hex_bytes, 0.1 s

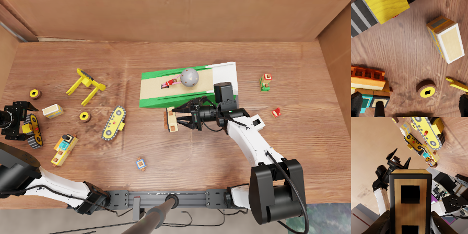R 0 660 234, -97 24 1, 17 71 -68, 31. L -545 720 227, 17 96 23, 4 -24 97, 87. Camera 850, 0 95 33, 100 0 0

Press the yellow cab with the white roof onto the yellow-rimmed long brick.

800800800800800800FFF82184480582C8078D400F
